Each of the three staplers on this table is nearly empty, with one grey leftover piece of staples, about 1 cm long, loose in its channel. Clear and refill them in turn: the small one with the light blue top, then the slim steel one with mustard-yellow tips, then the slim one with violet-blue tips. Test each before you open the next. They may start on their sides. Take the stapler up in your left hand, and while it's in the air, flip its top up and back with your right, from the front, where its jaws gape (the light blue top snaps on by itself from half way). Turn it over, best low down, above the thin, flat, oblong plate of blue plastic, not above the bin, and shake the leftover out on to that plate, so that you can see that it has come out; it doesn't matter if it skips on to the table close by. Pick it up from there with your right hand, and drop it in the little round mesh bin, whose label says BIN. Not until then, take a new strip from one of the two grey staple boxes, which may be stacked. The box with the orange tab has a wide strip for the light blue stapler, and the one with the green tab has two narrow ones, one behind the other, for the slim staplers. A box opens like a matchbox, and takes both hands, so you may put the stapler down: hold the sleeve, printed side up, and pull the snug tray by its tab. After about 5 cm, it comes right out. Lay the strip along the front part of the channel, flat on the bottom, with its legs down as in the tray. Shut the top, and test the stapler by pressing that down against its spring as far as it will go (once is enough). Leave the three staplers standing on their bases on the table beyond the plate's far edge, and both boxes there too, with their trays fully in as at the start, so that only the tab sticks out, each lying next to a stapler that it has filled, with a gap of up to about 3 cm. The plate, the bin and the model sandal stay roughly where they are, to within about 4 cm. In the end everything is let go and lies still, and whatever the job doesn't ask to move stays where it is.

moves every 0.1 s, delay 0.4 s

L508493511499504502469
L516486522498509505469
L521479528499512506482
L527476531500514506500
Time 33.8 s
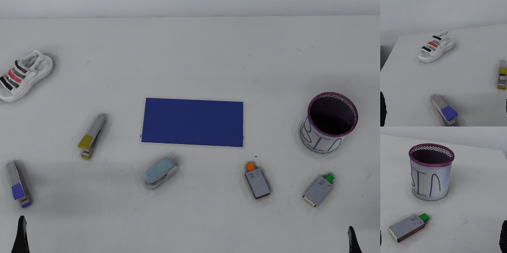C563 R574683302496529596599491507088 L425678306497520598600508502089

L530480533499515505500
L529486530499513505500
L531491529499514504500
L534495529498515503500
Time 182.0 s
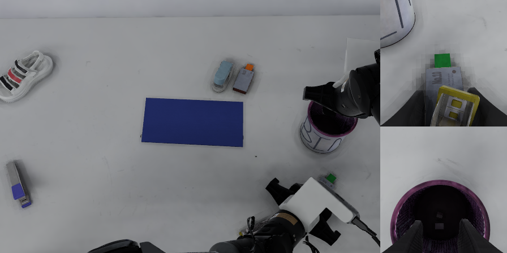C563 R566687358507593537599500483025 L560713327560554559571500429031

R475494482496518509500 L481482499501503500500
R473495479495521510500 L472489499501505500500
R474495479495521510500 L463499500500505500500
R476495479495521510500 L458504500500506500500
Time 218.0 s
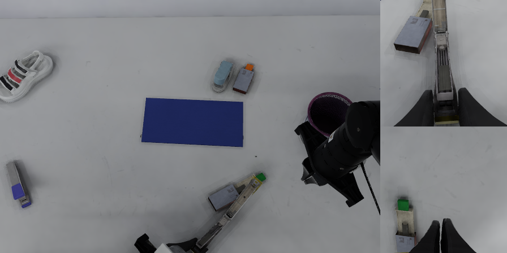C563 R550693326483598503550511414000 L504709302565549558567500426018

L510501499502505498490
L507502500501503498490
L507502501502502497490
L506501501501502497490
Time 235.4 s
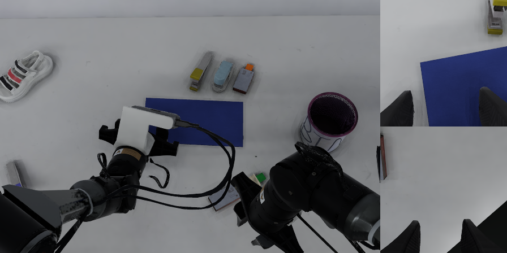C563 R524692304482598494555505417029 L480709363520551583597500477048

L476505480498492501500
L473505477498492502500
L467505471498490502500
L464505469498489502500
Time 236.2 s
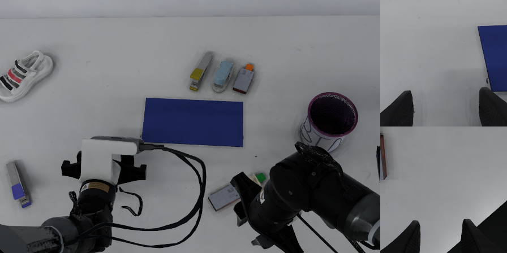C563 R524692304482598494555505417029 L463706348505552586600499495048

L465506470497490503500
L464505470497490504500
L464505469497489504500
L466505471496490504500
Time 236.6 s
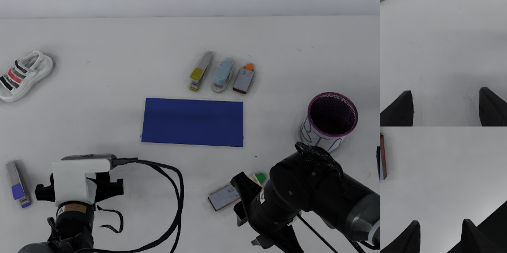C563 R524692304482598494555505417029 L452703339495551586600498507048

L464505472496489504500
L464505472496488503500
L467505475496489504500
L471514486494489505500
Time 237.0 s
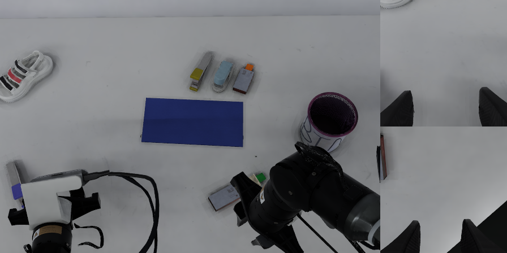C563 R524692304482598494555505417029 L441700330486550585598495519048

L475521495492491507500
L480525500490492507500
L484525501490494507500
L489523501491496506500
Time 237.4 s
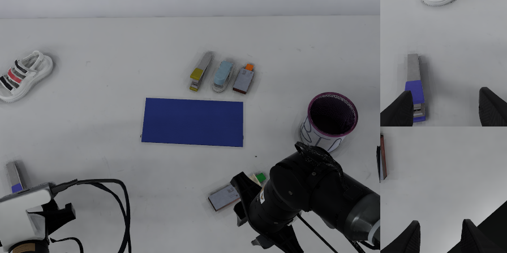C563 R524692304482598494555505417029 L431698322476549584594492532048

L493521502492497505500
L496519501492498504500
L499515502494500504500
L501511503495501503500
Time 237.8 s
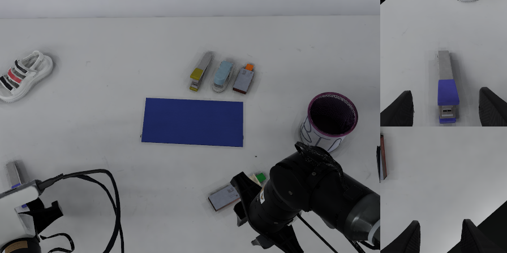C563 R524692304482598494555505417029 L424701322465551578590496543048

L503509504496501503500
L505508505496501502500
L504509503496502503500
L502511501495502503500
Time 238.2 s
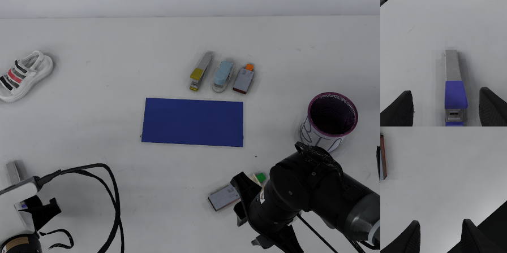C563 R524692304482598494555505417029 L423702323462552577589497546048

L501512499494501504500
L501512499494501504500
L501512499494501504500
L500512499494501504500
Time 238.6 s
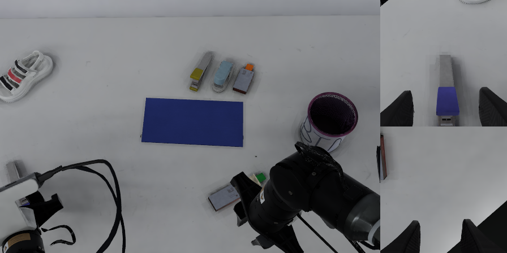C563 R524692304482598494555505417029 L424701324463551578589495546048

L500511499495501503500
L501508499496501502500
L500505500
L500502500
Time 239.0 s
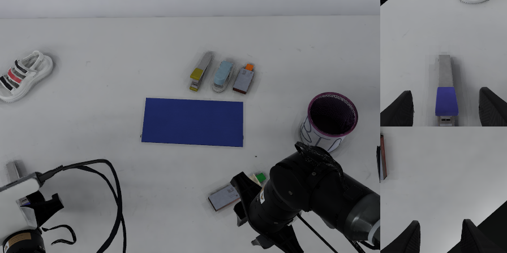C563 R524692304482598494555505417029 L424702324463552577589496545048

hold
hold
hold
L499504500
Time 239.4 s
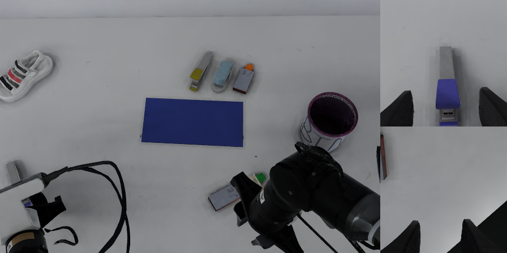C563 R524692304482598494555505417029 L424704324462554575589500545048

L498508501
L496511500
L493511498501498500500
L491510496
L490508496501497501500
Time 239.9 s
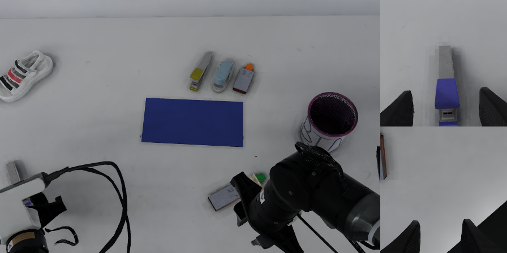C563 R524692304482598494555505417029 L424705324463554575590500544048

L490507497501497501500
L490507497501497501500
L491507497502497501500
L491506497502497501500
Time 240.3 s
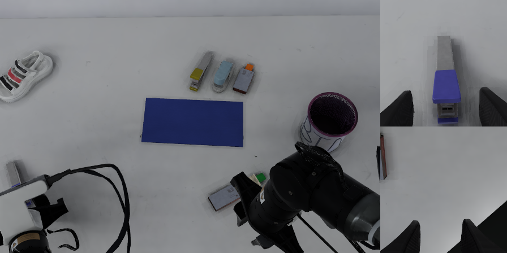C563 R524692304482598494555505417029 L424709325463555575590501544048

L491505497502497501500
L491505498502497501500
L493502498502498500500
L495499499
